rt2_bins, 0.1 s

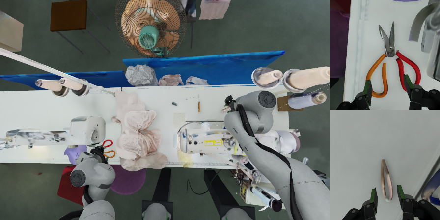R 688 -203 32, -3 7 -100, -92 -40 0, 42. L 390 596 40, 5 20 -98, 95 28 10, 63. Camera 625 113 912, 6 9 -99, 0 -100 -9

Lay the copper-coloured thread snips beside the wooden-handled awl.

0 128 128 126 128 128 127 133 128 128 128 128 128 128 71
